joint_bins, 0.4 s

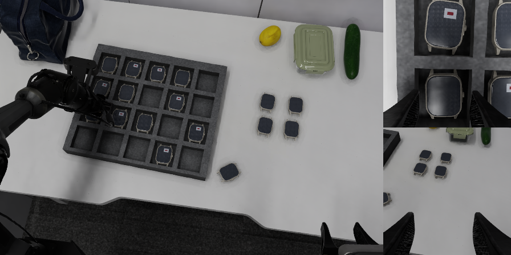R joints -4 4 -26 4 60 -7, 118 -294 241, 84 8 -54, 12 -99 4, 47. L joints -8 105 -60 1 34 -4, 368 259 62, 22 -1 -97, -8 -100 -1, 41. Camera 16 -40 936, 35 5 -93, 13 -99 0

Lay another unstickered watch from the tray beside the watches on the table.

128 128 128 128 128 128 123 129 135 133 128 116 129 103
